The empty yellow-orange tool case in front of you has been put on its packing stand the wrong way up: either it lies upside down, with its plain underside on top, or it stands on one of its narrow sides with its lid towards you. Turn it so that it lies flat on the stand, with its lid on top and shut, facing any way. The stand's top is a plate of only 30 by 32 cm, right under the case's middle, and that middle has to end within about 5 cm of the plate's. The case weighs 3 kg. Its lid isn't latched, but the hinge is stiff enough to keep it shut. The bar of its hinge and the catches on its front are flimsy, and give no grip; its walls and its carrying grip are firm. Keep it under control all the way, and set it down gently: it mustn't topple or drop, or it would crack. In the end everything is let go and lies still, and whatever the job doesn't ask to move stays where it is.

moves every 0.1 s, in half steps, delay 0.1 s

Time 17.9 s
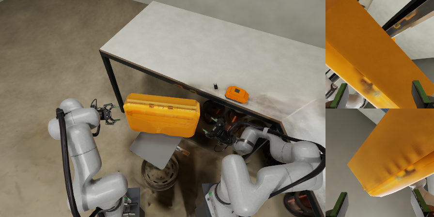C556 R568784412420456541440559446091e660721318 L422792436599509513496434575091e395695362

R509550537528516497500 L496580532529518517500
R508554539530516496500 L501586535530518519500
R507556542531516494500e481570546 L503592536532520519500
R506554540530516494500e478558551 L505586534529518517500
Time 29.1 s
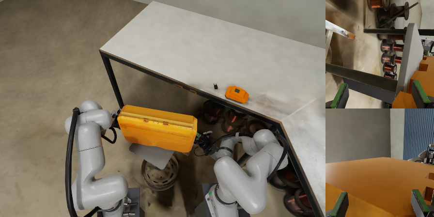C556 R545815407426443536449582525091e642749348 L441838432588548501548412498091e406707369

R451498424 L474506430495508497500
R451498422 L473506426497506497500
R450498420 L472504423497506497500
R450498420 L473502420497506497500
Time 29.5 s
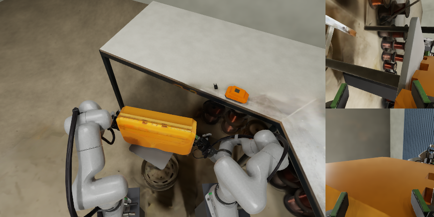C556 R543815402426443537449582526091e642749348 L438839429587548499548413499091e405707369

R450498418 L475500418499506496500
R450498418 L474498416499506496500
R450498418 L476498415499506496500
R450498418 L476496415501506496500
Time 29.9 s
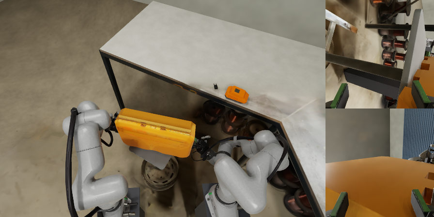C556 R540815397426443537450582526091e642749347 L435840425587549499549413500091e404706368

R450496418 L479494417501506496500
R450498418 L479494417501506496500
R450498418e503516487 L478494415501506496500
R452496419e501518487 L479492412501506496500
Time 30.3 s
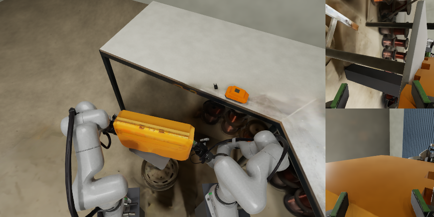C556 R537815393426444537450583526091e642749347 L432840421587549499549413500091e402705368

R500500500500500500500 L500500500500500500500
R500500500 L500500500
hold
hold
